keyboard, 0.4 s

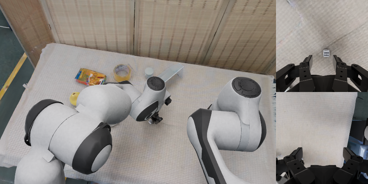R 274 802 287, 1 100 0, -8 0 -100, 85. L 78 1061 455, -1 100 1, 68 1 -74, 44. Camera 1116, 2 87 49, 100 -2 0

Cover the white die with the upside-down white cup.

L> a57 r16
